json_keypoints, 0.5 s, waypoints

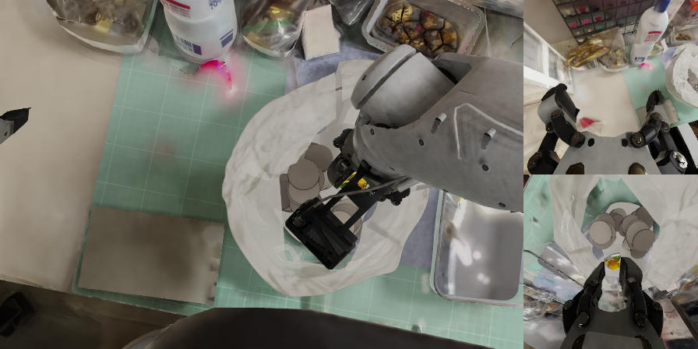R 363 -58 84, -12 8 -99, 56 83 0, 25. L 360 351 233, 80 -20 -56, -25 -97 0, 120. Camera 184 22 1030, 17 3 -98, 19 -98 0
{"right": {"points": [377.1, -67.5, 202.3, 350.0, -76.8, 83.6, 375.3, -39.6, 83.5]}, "left": {"points": [263.3, 375.9, 300.1, 342.0, 283.5, 232.5, 377.1, 419.2, 233.2]}}

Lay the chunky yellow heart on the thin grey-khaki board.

{"right": {"points": [267.6, 59.2, 216.5, 242.1, 58.8, 97.7, 270.7, 84.6, 97.7]}}
